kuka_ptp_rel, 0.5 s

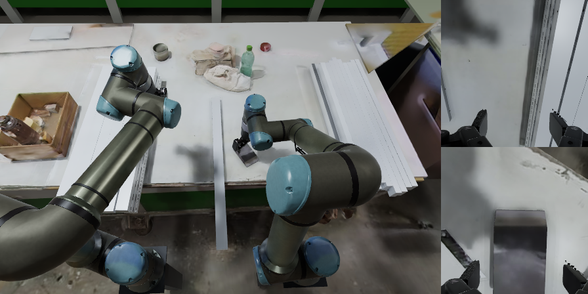R joints 95 -76 116 -131 -90 -24, 491 -126 65, 0 0 -100, -50 87 0, 87. L joints 69 -94 104 -119 -83 -19, 559 261 312, 34 0 -94, 0 100 0, 70. Camera -103 35 1059, 52 -3 -86, -4 -100 2

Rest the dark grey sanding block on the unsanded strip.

R: PTP_REL {A1 -0.06, A2 3.77, A3 1.92, A4 -5.69, A5 0.00, A6 -0.05}
L: GRIP(69.9)
